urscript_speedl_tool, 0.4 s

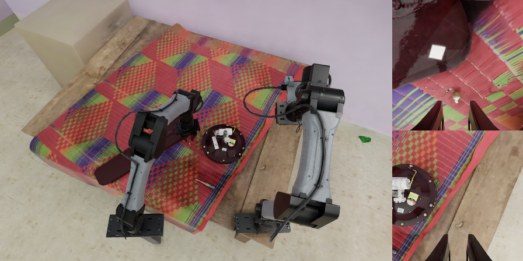R 270 605 426, -2 89 46, 100 2 0, 17. L -54 890 511, 3 99 -17, 98 0 19, 23. Camera 923, -2 85 53, 100 2 0

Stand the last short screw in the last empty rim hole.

speedl(in_tool([0.000, 0.000, 0.000, 0.00, 0.00, 0.00]), a=5) # right
rq_move(212) # right
speedl(in_tool([0.001, -0.001, 0.024, 0.00, -0.02, -0.01]), a=5) # left
rq_move(198) # left
